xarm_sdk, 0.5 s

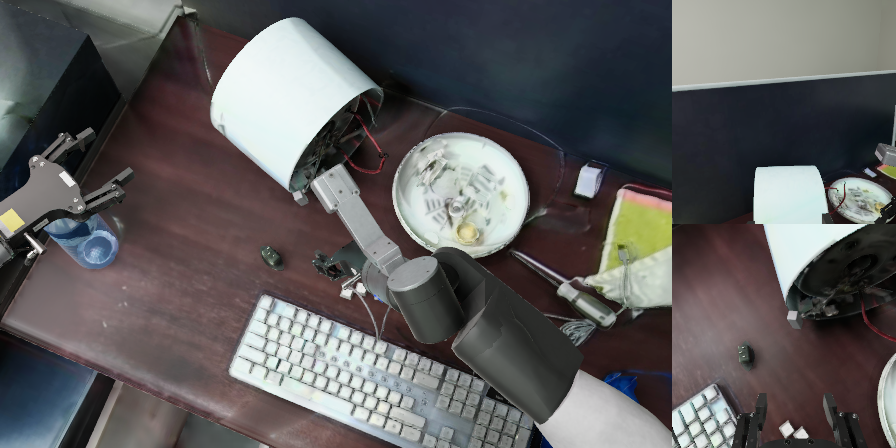R 419 174 121, 32 51 -80, 83 -56 -2, 54. L 347 439 325, 91 -39 -12, -39 -92 -1, 65. Camera 113 54 1089, 32 13 -94, 38 -92 0
right.set_servo_cartesian([418.8, 174.4, 121.2, -178.2, -36.7, 54.7])
right.set_gripper_position(649)
left.set_servo_cartesian([347.1, 439.2, 325.4, -175.7, -83.2, -27.4])
left.set_gripper_position(779)

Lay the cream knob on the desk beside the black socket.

right.set_servo_cartesian([523.9, 3.0, 67.6, -180.2, -24.0, 35.0])
right.set_gripper_position(655)
left.set_servo_cartesian([347.1, 439.4, 325.2, -175.7, -83.2, -27.4])
left.set_gripper_position(795)
